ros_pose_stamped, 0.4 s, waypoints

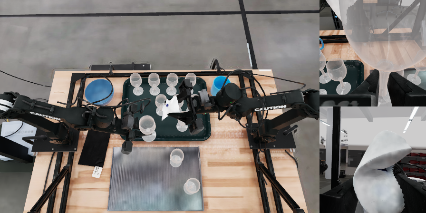R -14 -20 413, -19 95 27, 98 18 5, 39. L -45 53 269, -7 -93 -35, -100 8 0, 8. Camera -302 4 1047, 42 1 -91, -1 -100 -1
right_pose: {position: {x: -0.0143, y: -0.0205, z: 0.4132}, orientation: {x: -0.373, y: -0.478, z: -0.519, w: 0.603}}
right_gripper: {position: 0.0392}
left_pose: {position: {x: -0.0453, y: 0.0528, z: 0.2688}, orientation: {x: 0.557, y: -0.603, z: 0.388, w: 0.419}}
left_gripper: {position: 0.0077}

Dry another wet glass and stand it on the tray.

right_pose: {position: {x: -0.0142, y: -0.0205, z: 0.4134}, orientation: {x: -0.373, y: -0.478, z: -0.519, w: 0.603}}
right_gripper: {position: 0.0351}
left_pose: {position: {x: -0.0045, y: 0.0590, z: 0.3103}, orientation: {x: 0.577, y: -0.582, z: 0.403, w: 0.407}}
left_gripper: {position: 0.0000}
